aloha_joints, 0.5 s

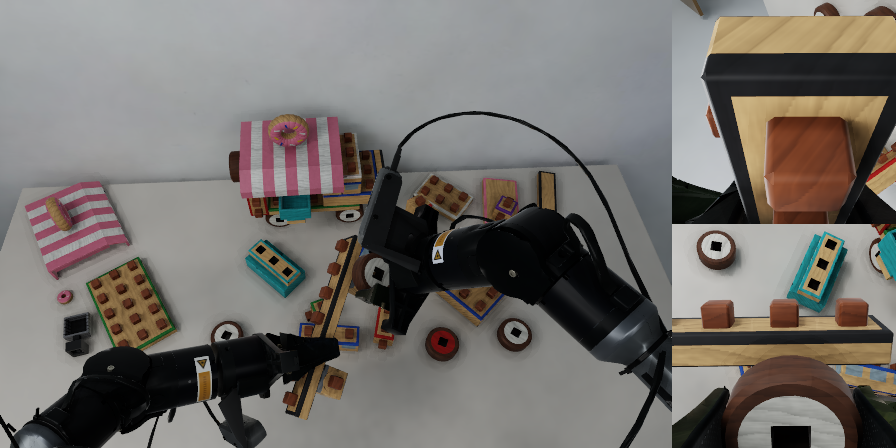R joints 35 82 -76 14 54 -42, 286 -43 258, 33 48 -81, 92 -36 16, 51. L joints -25 71 -33 85 -44 53, 211 23 216, 26 -89 -37, 32 44 -84, 31. Camera 14 15 800, 54 -3 -84, -5 -100 0
[-0.443, 1.248, -0.580, 1.475, -0.765, 0.930, 0.31, 0.613, 1.430, -1.327, 0.249, 0.945, -0.727, 0.51]

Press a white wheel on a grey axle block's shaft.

[-0.443, 1.248, -0.580, 1.475, -0.765, 0.930, 0.00, 0.618, 1.425, -1.328, 0.241, 0.957, -0.715, 0.10]
